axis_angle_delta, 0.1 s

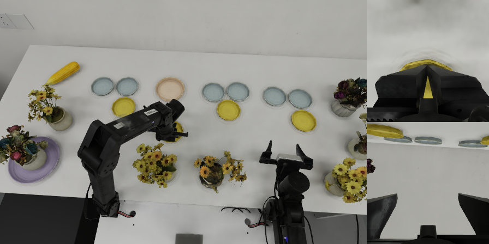R 239 -332 124, 98 -14 -12, 14 99 -7, 88. L 283 107 15, 5 -3 -100, 10 99 -2, 0. Camera -87 22 889, 46 2 -89, 5 -100 0

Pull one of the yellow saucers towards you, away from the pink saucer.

right position: 0.0 0.0 0.0
left position: 0.1 0.0 0.3; rotation: 0.57 0.51 -0.65 0.2
